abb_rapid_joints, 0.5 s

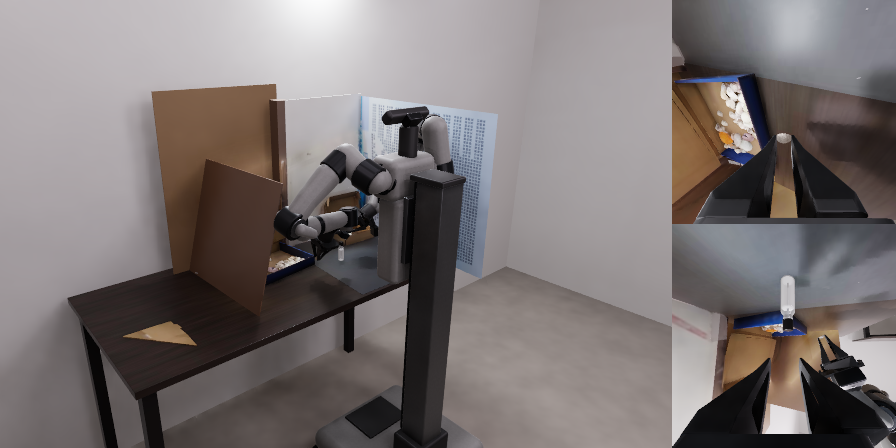R joints -82 32 -133 -82 -104 40 16, 366 -89 129, 27 79 -56, -95 32 0, 34. L joints -23 52 -82 -140 -68 83 -59, 312 103 83, 39 7 -92, -92 0 -39, 17. Camera -1056 1175 845, 72 -61 -34, -65 -76 0
T_ROB_R: MoveAbsJ [-82.5,32.2,-133.3,-81.5,-103.9,39.6,15.8], vmax, fine, tool0;
T_ROB_R: g_MoveTo 34.2;
T_ROB_L: MoveAbsJ [-22.9,51.9,-82.2,-140.1,-67.6,83.0,-59.4], vmax, fine, tool0;
T_ROB_L: g_MoveTo 16.9;

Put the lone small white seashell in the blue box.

T_ROB_R: g_MoveTo 35.9;
T_ROB_L: MoveAbsJ [-13.9,49.8,-61.8,-137.5,-62.0,80.1,-58.3], vmax, fine, tool0;
T_ROB_L: g_MoveTo 12.3;
